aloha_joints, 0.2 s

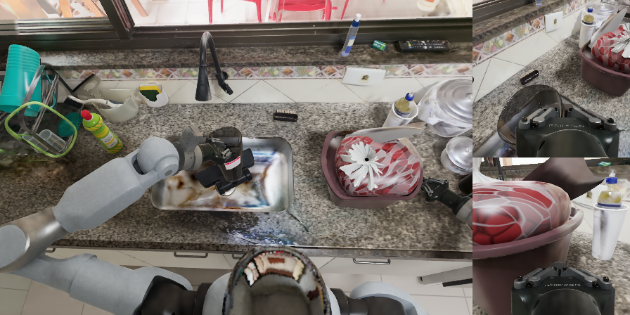R joints -93 30 56 79 46 -1 -61, 454 -492 99, 74 58 -33, 62 -79 0, 0. L joints 112 18 -84 -124 -104 42 1, 453 93 283, 47 -60 -65, -78 -62 0, 8. Camera 2 19 1116, 45 8 -89, 4 -100 -7
[1.963, 0.308, -1.473, -2.173, -1.822, 0.728, 0.023, 0.08, -1.617, 0.522, 0.981, 1.375, 0.808, -0.018, -1.073, 0.00]

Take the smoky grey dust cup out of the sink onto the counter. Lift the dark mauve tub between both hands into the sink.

[1.882, 0.301, -1.416, -2.164, -1.824, 0.734, 0.049, 0.00, -1.603, 0.511, 0.966, 1.382, 0.812, -0.011, -1.090, 0.00]
